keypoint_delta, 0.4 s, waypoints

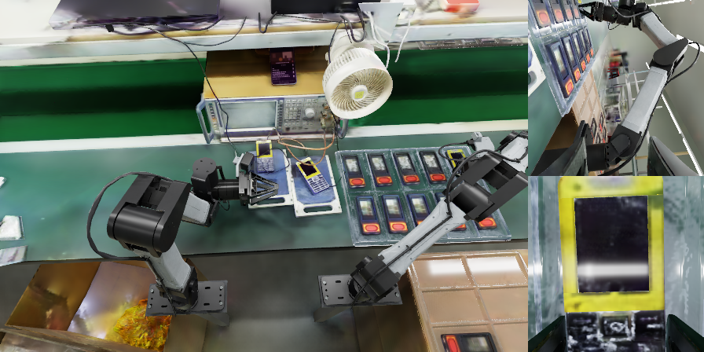R 642 825 502, -4 93 37, 100 2 5, 62. L 12 689 371, 100 4 3, 4 -99 -16, 39. Camera 842, -2 86 51, 100 2 0

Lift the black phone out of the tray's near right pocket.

R499477498504500503495500503 L500500500500495499500504500
